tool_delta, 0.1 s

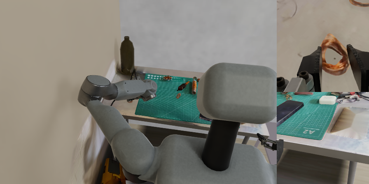R 612 784 702, -9 30 95, 100 4 8, 100. L -51 900 1087, -34 76 55, 85 0 52, 26. Camera 908, 0 61 79, 100 0 0

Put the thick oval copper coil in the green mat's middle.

L500501499500499500474
